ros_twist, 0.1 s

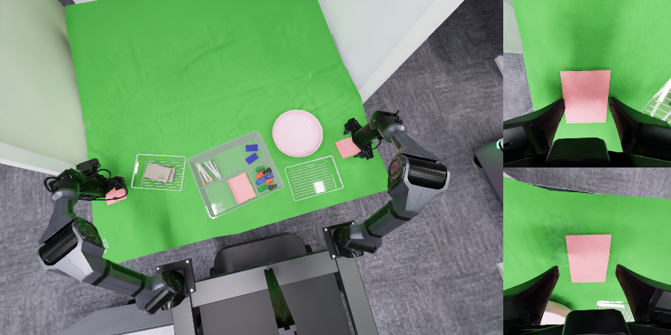R 324 -467 32, 1 -1 -100, -99 -10 -1, 95. L 381 497 13, 2 1 -100, 12 -99 -1, 75. Camera 142 -2 884, 22 -6 -97, -24 -97 0

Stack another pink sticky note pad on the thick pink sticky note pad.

right_twist: {linear: {x: 0.000, y: 0.000, z: 0.000}, angular: {x: 0.00, y: 0.00, z: 0.00}}
right_gripper: {position: 0.095}
left_twist: {linear: {x: -0.015, y: -0.013, z: 0.092}, angular: {x: -0.02, y: 0.03, z: 0.00}}
left_gripper: {position: 0.067}
